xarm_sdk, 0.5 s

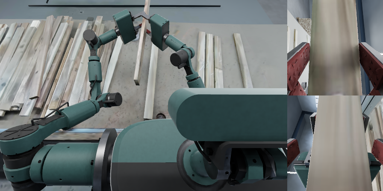R 625 98 323, 76 65 -4, 8 -15 -99, 80. L 665 106 320, 47 -87 16, -7 14 99, 49. Camera -2 105 759, 45 0 -89, 0 -100 0
right.set_servo_cartesian([625.3, 97.6, 322.6, -92.3, -9.5, -49.0])
right.set_gripper_position(788)
left.set_servo_cartesian([665.5, 106.4, 320.0, 80.9, 0.3, 28.4])
left.set_gripper_position(483)

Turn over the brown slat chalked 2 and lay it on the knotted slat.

right.set_servo_cartesian([625.1, 97.3, 317.5, -92.6, -9.6, -48.9])
right.set_gripper_position(789)
left.set_servo_cartesian([667.3, 111.2, 319.1, 81.1, 0.2, 28.6])
left.set_gripper_position(63)
